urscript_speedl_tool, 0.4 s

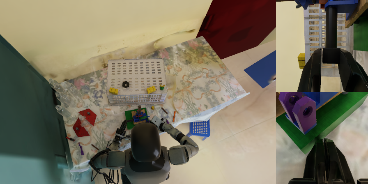R 94 1151 305, -67 60 43, 55 3 83, 0. L -81 1079 292, 36 -8 93, -2 100 9, 20. Camera 1163, 0 90 43, 100 0 0

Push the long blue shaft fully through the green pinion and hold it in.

speedl(in_tool([-0.004, 0.010, -0.005, -0.03, -0.01, -0.01]), a=5) # right
rq_move(255) # right
speedl(in_tool([-0.004, 0.000, 0.001, -0.01, 0.02, -0.01]), a=5) # left
rq_move(255) # left
